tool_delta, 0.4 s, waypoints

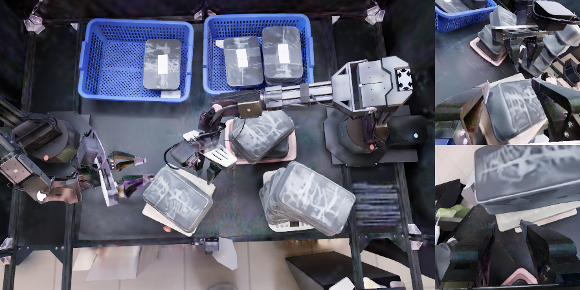R -31 800 72, -20 71 -68, -72 37 59, 30. L -174 739 90, 89 34 30, 45 -55 -71, 59. Camera 952, 1 98 20, 100 -1 0

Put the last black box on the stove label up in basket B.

R500500500500500500499 L428533464482519597501
